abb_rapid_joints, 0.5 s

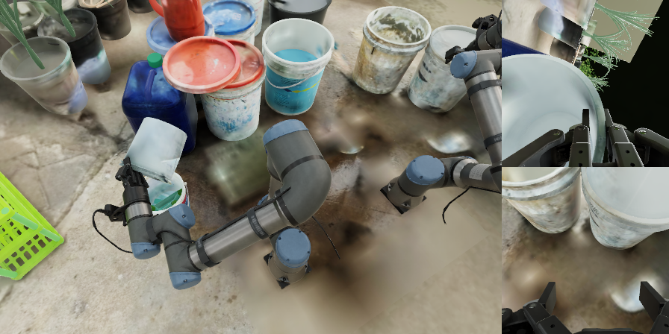R joints -114 -53 -112 -77 83 15, 240 -590 436, 37 -30 -88, -65 -76 -2, 87. L joints -10 -89 -119 -85 -2 0, 469 658 390, 99 -16 3, 4 37 93, 15. Camera -205 583 1249, 46 -26 -85, -50 -87 0
T_ROB_R: MoveAbsJ [-113.6,-53.3,-111.7,-77.3,82.9,15.0], vmax, fine, tool0;
T_ROB_R: g_MoveTo 87.1;
T_ROB_L: MoveAbsJ [-10.1,-88.9,-119.3,-84.5,-1.6,0.0], vmax, fine, tool0;
T_ROB_L: g_MoveTo 14.6;

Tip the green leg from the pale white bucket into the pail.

T_ROB_L: MoveAbsJ [-12.3,-88.3,-107.4,-104.1,9.2,16.5], vmax, fine, tool0;
T_ROB_L: g_MoveTo 0.2;
